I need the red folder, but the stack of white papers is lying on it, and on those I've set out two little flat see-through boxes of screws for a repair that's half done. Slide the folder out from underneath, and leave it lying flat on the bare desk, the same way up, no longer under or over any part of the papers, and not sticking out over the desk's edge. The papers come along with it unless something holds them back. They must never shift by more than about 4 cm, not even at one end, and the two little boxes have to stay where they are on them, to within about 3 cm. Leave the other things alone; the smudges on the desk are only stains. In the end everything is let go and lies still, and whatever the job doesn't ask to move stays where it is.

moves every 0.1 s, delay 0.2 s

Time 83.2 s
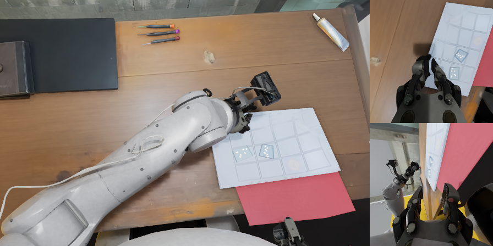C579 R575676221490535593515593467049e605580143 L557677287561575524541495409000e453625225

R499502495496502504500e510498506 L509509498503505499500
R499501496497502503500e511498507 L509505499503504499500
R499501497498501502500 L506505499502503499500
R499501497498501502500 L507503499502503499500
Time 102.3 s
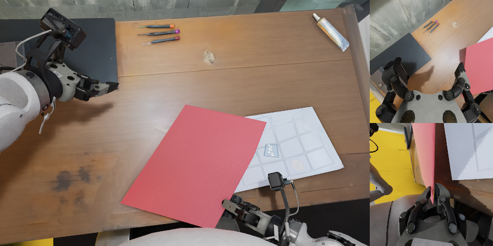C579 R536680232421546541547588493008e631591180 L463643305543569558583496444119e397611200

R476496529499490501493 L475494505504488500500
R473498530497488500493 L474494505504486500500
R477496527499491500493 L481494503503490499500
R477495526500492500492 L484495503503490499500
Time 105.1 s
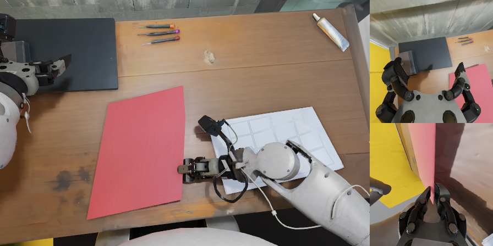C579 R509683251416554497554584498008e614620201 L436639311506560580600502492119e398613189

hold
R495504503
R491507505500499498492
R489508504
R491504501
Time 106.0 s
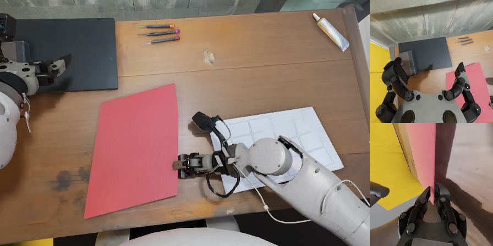C579 R506686254417555497555583499009e610623203 L436639311505560580600502492119e398613189

R495507499499499499491
R495507499
R497504498
R498502497
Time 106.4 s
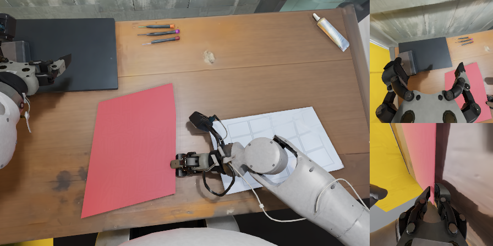C579 R505689255418556497557582499010e609624204 L436639311505560580600502492119e398613189

R499501497
R499501496
R499501496
R499501496
R499501497
R499501497
R499501497
hold
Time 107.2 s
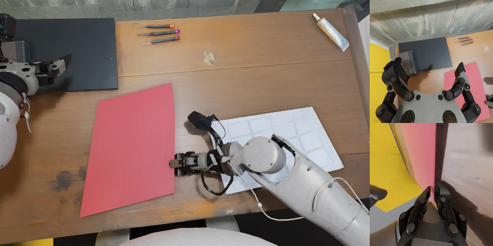C579 R504689255418557497557582499010e608625204 L436639311505560580600502492119e398613189

hold
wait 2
R500498500500500500515
R500495500500500500515
R506494501500500500520
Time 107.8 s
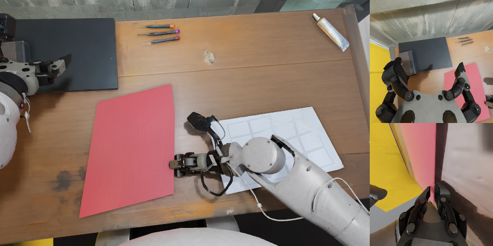C579 R504690254418557496557582498010e608625204 L436639311505560580600502492119e398613189

R512494503501500500510
R520492505501501500510
R524489504501501501506
R522480504501501500514
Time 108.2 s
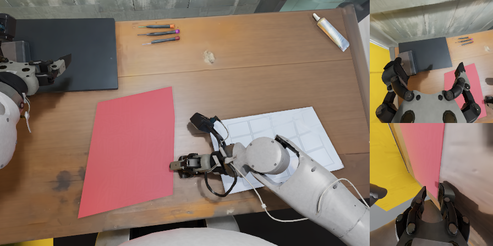C579 R507688253418557495557582498031e611623204 L436639311505560580600502492119e398613189

R519472503501500500511
R511466504502500500515
R507468504502500500510
R501479503501500501506
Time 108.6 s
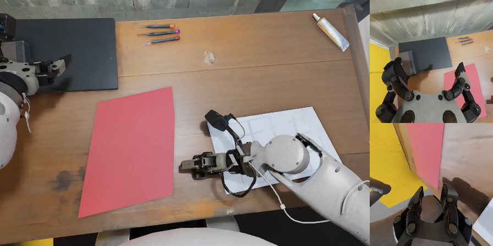C579 R515680254418557496557582498046e617618202 L436639311505560580600502492119e398613189

R501492503
R500498502
R500498503
R500498503
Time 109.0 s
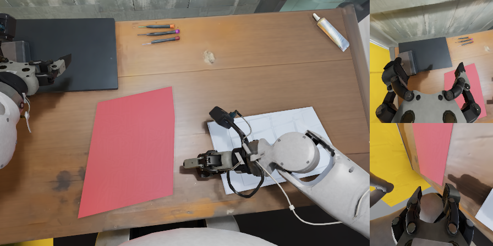C579 R516674254418557496557582498053e620615202 L436639311505560580600502492119e398613189

R500498503
R500498503
R500498502
hold
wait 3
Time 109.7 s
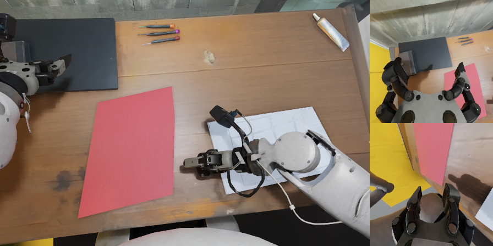C579 R516673254418557496557582498053e620615202 L436639311505560580600502492119e398613189

hold
hold
hold
hold
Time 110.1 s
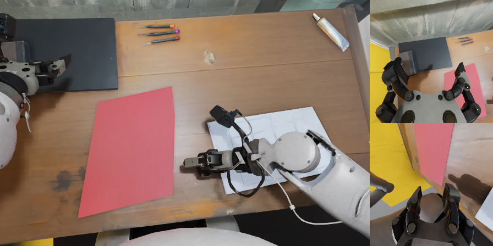C579 R516673254418557496557582498053e620615202 L436639311505560580600502492119e398613189

hold
hold
hold
hold
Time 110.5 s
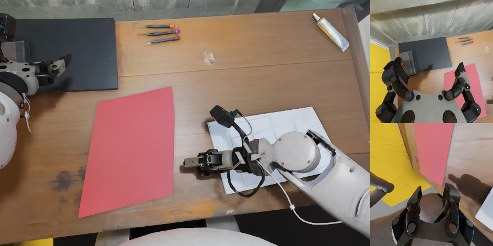C579 R516673254418557496557582498053e620615202 L436639311505560580600502492119e398613189

hold
hold
hold
hold
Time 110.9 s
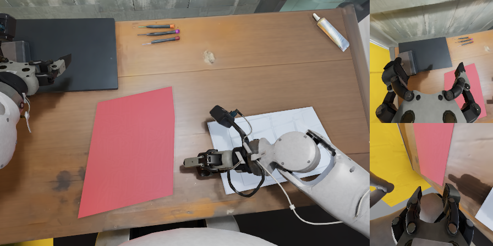C579 R516673254418557496557582498053e620615202 L436639311506560580600502492119e398613189

done
